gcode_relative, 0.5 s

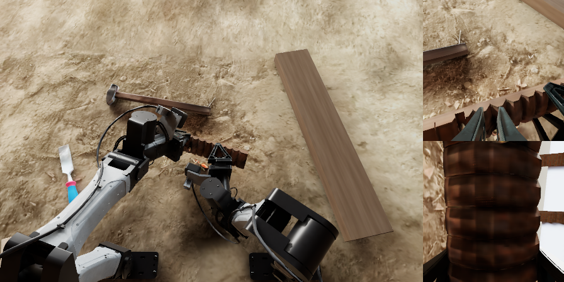R 314 -38 84, 96 6 -28, 28 -6 96, 72. L 346 58 154, 56 -55 -62, -56 -80 20, 14. Camera 27 -22 853, 40 0 -92, 1 -100 0

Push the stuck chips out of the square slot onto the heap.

T1 G91 G1 X-8.4 Y-5.8 Z-1.6 A0.9 B3.0 C0.5 S54.7
T2 G91 G1 X3.0 Y-6.9 Z-10.0 A-0.3 B-0.6 C-0.1 S13.1
